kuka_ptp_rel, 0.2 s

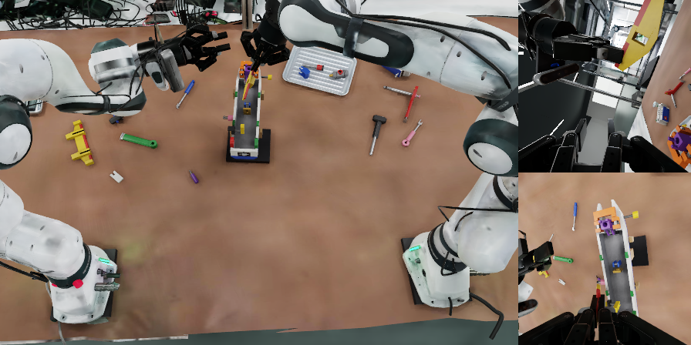R joints 60 7 -15 -95 19 116 53, 415 -2 419, -2 36 -93, -24 -91 -35, 4. L joints -19 5 -7 -130 -119 111 -144, 505 77 415, 18 -98 9, -26 -13 -96, 31. Camera -271 20 1221, 43 -2 -90, -4 -100 0

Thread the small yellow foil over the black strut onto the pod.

R: GRIP(0.0)
L: GRIP(32.1)
